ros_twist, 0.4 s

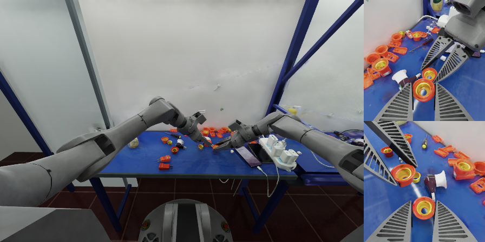R 390 -184 30, 32 62 -72, 89 -46 0, 45. L 377 -116 79, 33 -61 -72, -89 -46 -1, 45. Base. Camera -240 26 569, 87 1 -50, 2 -100 1

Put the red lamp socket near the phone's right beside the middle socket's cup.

right_twist: {linear: {x: -0.004, y: -0.003, z: 0.029}, angular: {x: -0.01, y: 0.01, z: 0.00}}
right_gripper: {position: 0.000}
left_twist: {linear: {x: 0.000, y: 0.000, z: 0.000}, angular: {x: 0.00, y: 0.00, z: 0.00}}
left_gripper: {position: 0.000}
cmd_vel: {linear: {x: 0.000, y: 0.000}, angular: {z: 0.000}}
